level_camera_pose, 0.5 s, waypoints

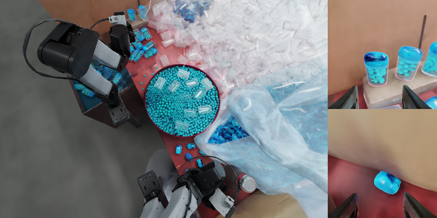R 230 673 -189, 71 48 -51, -61 6 -79, 45. L -194 619 563, -15 23 96, 99 0 15, 45. Camera 723, 0 97 25, 100 0 0
R558668203571548449439506421045 L451655391485523596599500515045

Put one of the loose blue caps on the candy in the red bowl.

R557668201570547446437504422045
